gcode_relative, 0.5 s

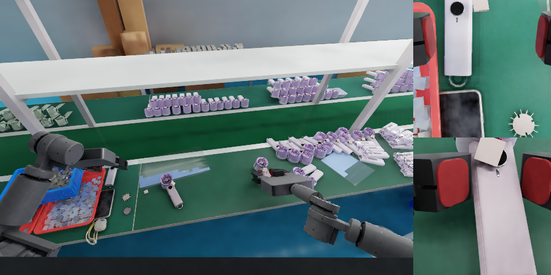R 712 -301 50, 74 9 -67, 13 -99 0, 16. L 700 492 118, 49 8 -87, 9 -100 -4, 106. Base. Camera 132 1 847, 74 1 -68, 0 -100 0

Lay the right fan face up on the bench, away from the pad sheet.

T1 G91 G1 X2.1 Y1.8 Z-18.5 A0.4 B0.2 C-2.6 S6.3
